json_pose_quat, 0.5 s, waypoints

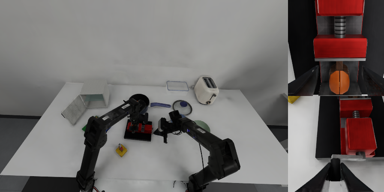R 286 -88 64, 4 69 -72, 100 -8 -2, 13. L 333 58 56, -1 -2 -100, -100 7 1, 58. Camera -80 8 824, 68 -1 -73, 3 -100 3
{"right": {"position": [0.286, -0.088, 0.064], "rotation": [0.262, -0.682, -0.627, -0.269], "gripper": 0.013}, "left": {"position": [0.333, 0.058, 0.056], "rotation": [0.013, 0.680, -0.733, 0.004], "gripper": 0.058}}

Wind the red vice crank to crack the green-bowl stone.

{"right": {"position": [0.288, -0.089, 0.070], "rotation": [0.261, -0.683, -0.626, -0.272], "gripper": 0.003}, "left": {"position": [0.333, 0.062, 0.068], "rotation": [0.008, 0.684, -0.730, 0.000]}}
